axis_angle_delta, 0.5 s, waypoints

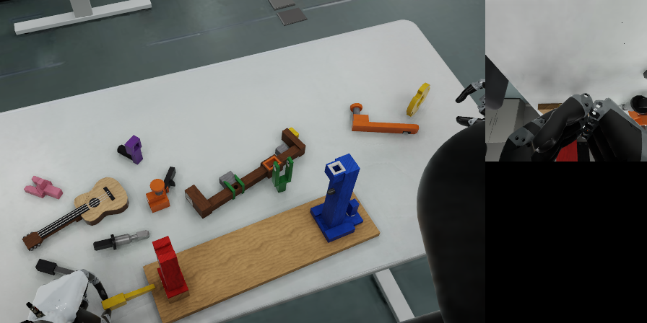R 442 -320 206, 43 90 -8, 89 -41 21, 28, tips -46 123 179, -51 174 197, -52 124 145, -72 130 134, -91 136 124. L 333 307 34, 8 -70 -71, 99 11 1, 15, tips 52 116 185, 55 168 196, 55 125 144, 76 130 135, 96 133 126. Camera -14 172 858, 56 -15 -82, -26 -97 0

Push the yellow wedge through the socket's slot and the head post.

right position: 0.0 0.0 0.0; gripper: 3.2; thumb: 0.0 0.0 0.0; index: 0.0 -0.1 0.0
left position: -0.3 -0.6 -0.1; rotation: -0.02 0.47 -0.88 1.2; gripper: 0.0; index: 0.0 0.0 0.0
